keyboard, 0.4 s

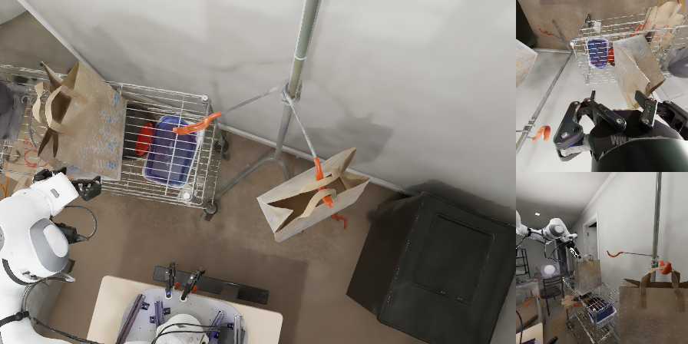R -460 1053 144, 10 89 45, -97 -2 25, 87. Camera 1469, 0 99 14, 100 0 0

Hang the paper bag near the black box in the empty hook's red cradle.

> d44 r2 s16 k1 e3 x1
